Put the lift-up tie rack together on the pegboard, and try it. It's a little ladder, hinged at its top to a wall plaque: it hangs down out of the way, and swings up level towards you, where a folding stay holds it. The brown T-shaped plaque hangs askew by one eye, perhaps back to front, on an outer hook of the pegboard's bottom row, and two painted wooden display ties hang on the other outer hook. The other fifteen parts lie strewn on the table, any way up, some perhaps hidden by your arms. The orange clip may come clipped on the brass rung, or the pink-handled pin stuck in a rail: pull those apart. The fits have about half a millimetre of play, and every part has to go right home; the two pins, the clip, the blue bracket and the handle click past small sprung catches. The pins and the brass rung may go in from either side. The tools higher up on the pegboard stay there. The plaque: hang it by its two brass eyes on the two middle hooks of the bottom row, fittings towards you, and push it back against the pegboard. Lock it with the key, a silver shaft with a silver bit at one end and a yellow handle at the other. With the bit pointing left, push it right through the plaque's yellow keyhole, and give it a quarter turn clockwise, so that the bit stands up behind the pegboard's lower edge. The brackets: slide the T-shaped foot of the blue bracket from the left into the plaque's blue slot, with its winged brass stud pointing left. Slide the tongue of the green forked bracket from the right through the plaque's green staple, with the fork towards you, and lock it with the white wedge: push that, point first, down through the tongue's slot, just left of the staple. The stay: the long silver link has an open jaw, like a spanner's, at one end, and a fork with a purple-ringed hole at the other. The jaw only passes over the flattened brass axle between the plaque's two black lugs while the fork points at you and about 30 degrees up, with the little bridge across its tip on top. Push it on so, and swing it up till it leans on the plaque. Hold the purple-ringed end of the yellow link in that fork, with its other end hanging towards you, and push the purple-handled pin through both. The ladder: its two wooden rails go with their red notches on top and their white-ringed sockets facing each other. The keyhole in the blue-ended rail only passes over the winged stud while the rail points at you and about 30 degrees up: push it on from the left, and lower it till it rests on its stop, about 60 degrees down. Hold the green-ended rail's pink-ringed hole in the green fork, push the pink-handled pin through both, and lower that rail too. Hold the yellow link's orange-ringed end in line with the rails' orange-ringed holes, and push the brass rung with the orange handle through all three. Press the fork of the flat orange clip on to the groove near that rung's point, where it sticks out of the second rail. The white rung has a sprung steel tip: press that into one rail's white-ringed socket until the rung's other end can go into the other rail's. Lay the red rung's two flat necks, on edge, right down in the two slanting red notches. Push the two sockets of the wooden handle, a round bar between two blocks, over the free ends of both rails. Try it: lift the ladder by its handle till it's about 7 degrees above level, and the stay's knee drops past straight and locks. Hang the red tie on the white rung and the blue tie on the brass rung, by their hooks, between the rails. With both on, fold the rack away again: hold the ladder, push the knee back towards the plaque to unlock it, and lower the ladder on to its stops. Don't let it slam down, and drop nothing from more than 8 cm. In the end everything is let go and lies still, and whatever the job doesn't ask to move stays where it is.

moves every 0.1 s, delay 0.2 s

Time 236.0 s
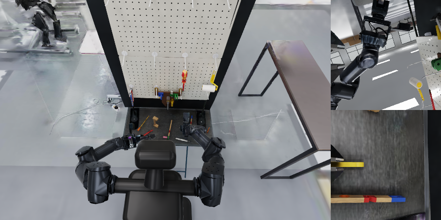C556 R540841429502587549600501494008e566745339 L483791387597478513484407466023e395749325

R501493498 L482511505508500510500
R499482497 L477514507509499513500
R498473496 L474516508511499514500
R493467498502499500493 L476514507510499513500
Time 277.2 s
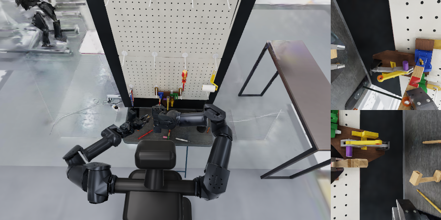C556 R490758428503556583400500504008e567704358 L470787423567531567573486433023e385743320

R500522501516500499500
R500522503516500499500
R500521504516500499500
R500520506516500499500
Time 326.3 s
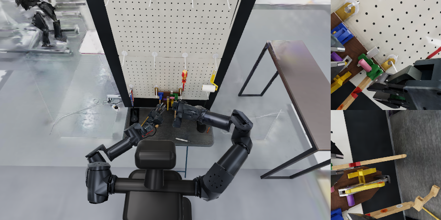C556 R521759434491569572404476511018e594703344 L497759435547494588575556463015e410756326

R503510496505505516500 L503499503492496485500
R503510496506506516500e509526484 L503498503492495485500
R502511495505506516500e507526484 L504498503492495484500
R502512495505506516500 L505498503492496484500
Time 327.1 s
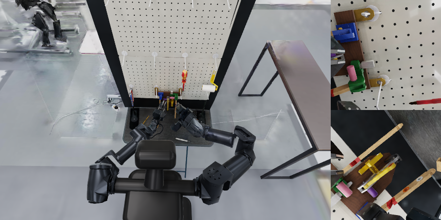C556 R525761434478544587428432516018e600720333 L500757438534496594594509467010e423762323

R500511496505505516500 L507499517497498494490e506490520
R499511495505505516500 L508497522
R502510497506506516500 L509497522
R501511497505506516500 L508498516
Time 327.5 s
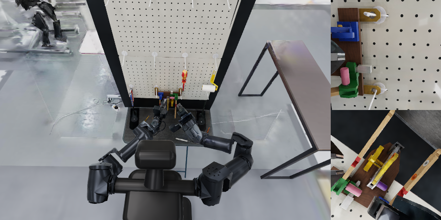C556 R526762434477529593448416514018e599728329 L502757444530498595595497470000e427760327

R501511497505506516500 L505498511e499490515
R501509498506505517500 L503499505e493490513
R502510498506506517500 L502498502
R506512502506507516500e484528486 L502500500
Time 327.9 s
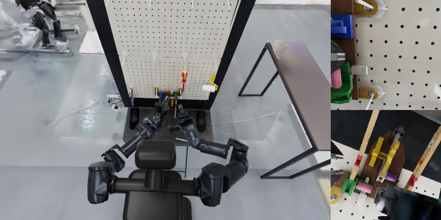C556 R527764433479514597471405508018e595737326 L503756449530498595595496470000e430757331

R505514505505506516500
R510517510505506517500 Le493494507
R512516513506506517500 Le492493508
R514517515506507516500 L501498501
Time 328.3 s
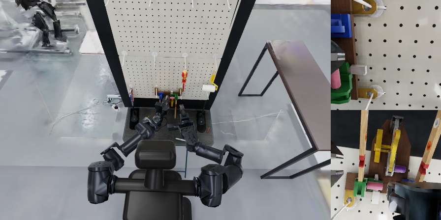C556 R530767436486502599491400500018e589745322 L504756449530498595595496470000e429756333

R513517515506507516500 L502499500
R513517515506506516500
R513517515506506516500
R513516514505507516500 Le494494507
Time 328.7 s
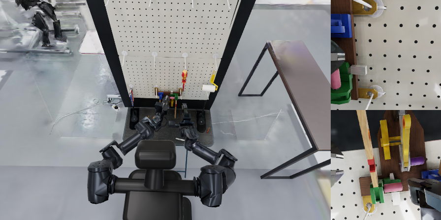C556 R537772443497488599518402488018e580753321 L504756449530498595595497470000e427754335

R510514512505506514500 Le493493508
R507511510504504510500
R506509508503503508500
R505505507503503507500
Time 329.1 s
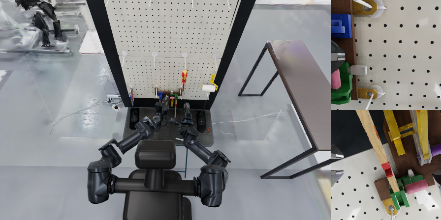C556 R541778448508481598534408479018e571756323 L504756449530498595595497470000e425753336

R504505506502503506500
R503504505502502506500
R502503505502501505500 Le495494506
R503504505502502505500 Le495493506
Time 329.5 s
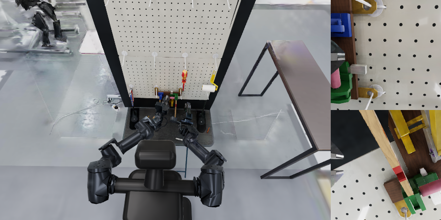C556 R544779450513478597542413474018e566756325 L504756449530498595595497469000e425752337

R503504505502502505500
R501502503501501503500
hold
hold
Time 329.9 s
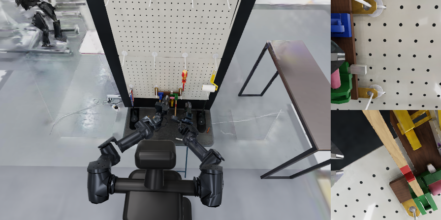C556 R545781452516477596546416472018e563756327 L504756449530498595595497469000e424751338

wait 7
L501500500
L503501500
L506501500
L508500499
L508500499e502495506
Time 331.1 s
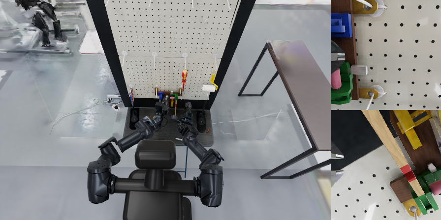C556 R545780452516477596546416472018e563756327 L505757449530498595595497470000e425751339

L508500499e501494506
L507500499500501501500
L504501499
L504500499
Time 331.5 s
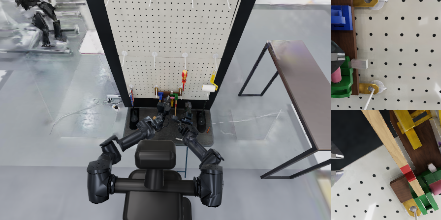C556 R545780452516477596546416472018e563756327 L507757449530498595595497470000e426750340

L500500499
L497500499
L497500499
L497501500
L496501499e492496503
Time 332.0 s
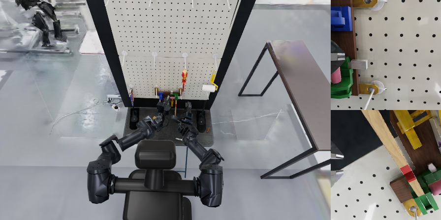C556 R545780452516477596546416472018e563756327 L506757449530498595595497470000e425749340

L494501499e491495503
L496499500
L498498499
hold
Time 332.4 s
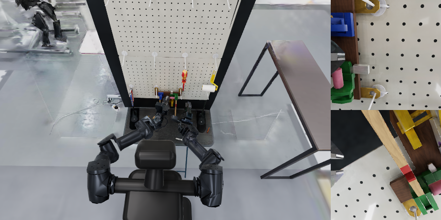C556 R545780452516477596546416472018e563756327 L504757449530498595595497470000e423748341

hold
hold
hold
hold
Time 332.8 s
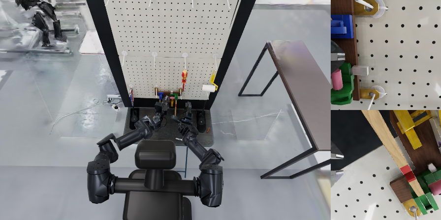C556 R545780452516477596546416472018e563756327 L504757449531498595595497469000e422748341

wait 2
L502501500
L504501500
L508501500
L509500499
L506499500
L505499500
L506500499
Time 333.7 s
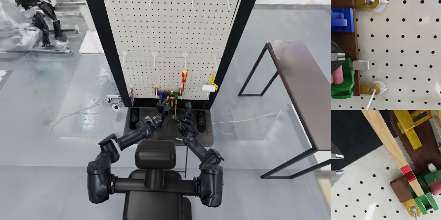C556 R545780452516477596546416472018e563756327 L506757448531498595595497469000e424748341

L507500498e503496505
L506500499e502495505
L506498499
L506498498
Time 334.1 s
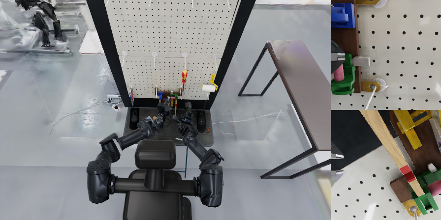C556 R545780452516477596546416472018e563756327 L508758448530499595595497470000e425748342

L506498498
L506498499
L505499499
L505498498
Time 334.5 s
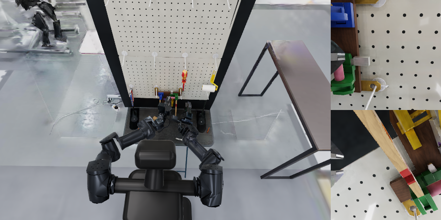C556 R545780452516477596546416472018e563756327 L508758448530499595595498470000e425747342

L505498498
L505498498
L505498498
L505498498
L505498498
L505498498
L505498498
L504499498
L504499498
L504499498
L504499498
L504499498
L503499498
L503499498
L504499498
L504499498
L503499498
L502499499
L500499499
L496499500
L492499500
L487500498
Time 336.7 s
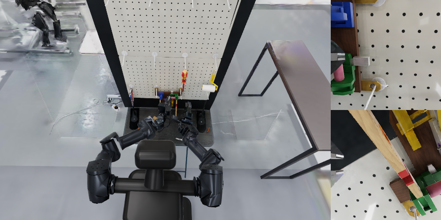C556 R545780452516477596546416472018e563756327 L508757448531498595595497469000e424747342

L484501496
L482504488
L482504481499499501500
L480511476495500502500
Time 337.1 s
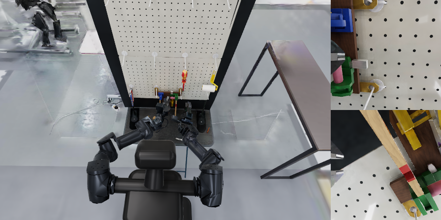C556 R545780452516477596546416472018e563756327 L504756445532497595595497468000e419747341

L477515475492500503500
L472520479490501504500
L471522483488501504500
L475518489490500503500
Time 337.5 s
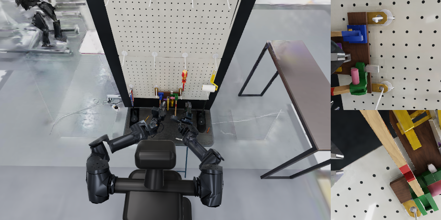C556 R545780452516477596546416472018e563756327 L497761435533508594594497467000e408747337

L475516490490501503500
L471521489487501504500
L472518492490500504500
L474517492490501504514
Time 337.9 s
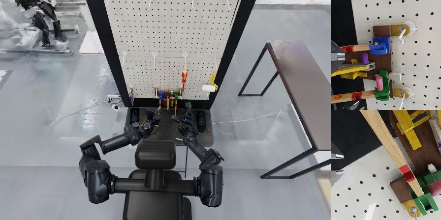C556 R545780452516477596546416472018e563756327 L488770430535527590594496465000e398744333

L472523491488501505506
L473518495490500505500
L476519498490501505500
L475523500489501506500
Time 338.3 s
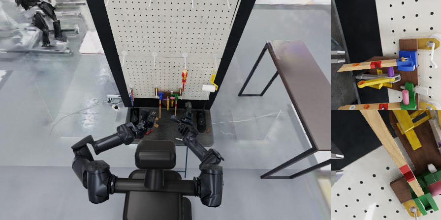C556 R545780452516477596546416472018e563756327 L479779425535542583593495463004e391740331

L474522502491500506505
L475523503491500506509
L473528502489501507508
L475525503491501507505
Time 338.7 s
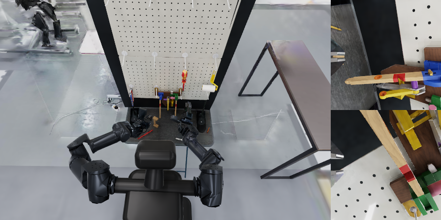C556 R545780452516477596546416472018e563756327 L472789424535557574592496460007e388737332

L474525504491500507507e502499503
L474529502489501507507e504500505
L477525502490500505505
L477524503490500506507
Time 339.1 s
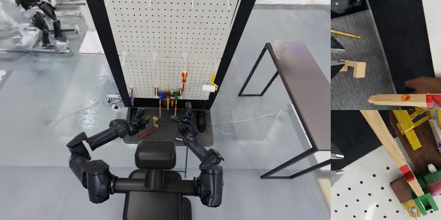C556 R545780452516477596546416472018e563756327 L464800423531571563590498457016e389735334

L476528502489501507506
L477525503490500506500
L476525502490500507507
L476526502489501507506
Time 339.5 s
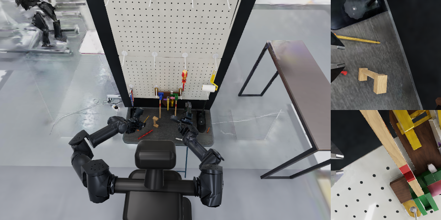C556 R545780452516477596546416472018e563756327 L456811423526582551590499455022e392734338

L477525502490501506500
L479520503493500505506
L482516502494500505506
L485513501495500504500
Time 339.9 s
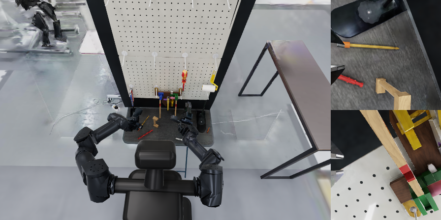C556 R545780452516477596546416472018e563756327 L449821423521590538588499453028e398733343

L488510502496500503500
L488509501496499503500
L490507501497499503500
L491506502
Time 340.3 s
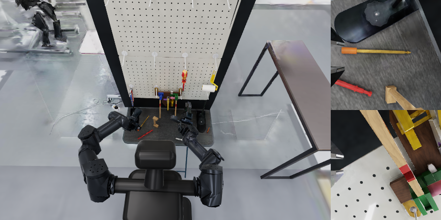C556 R545780452516477596546416472018e563756327 L446826422518593531588499452032e402733345

L491506501498500502500
L491506501497500502500
L492505502498499502500
L493503502
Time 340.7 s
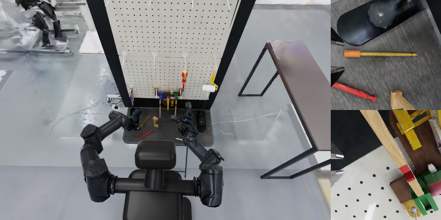C556 R545780452516477596546416472018e563756327 L444829422516595528587499451032e404733347

L494501501
L495500501
L496500501
L496500501
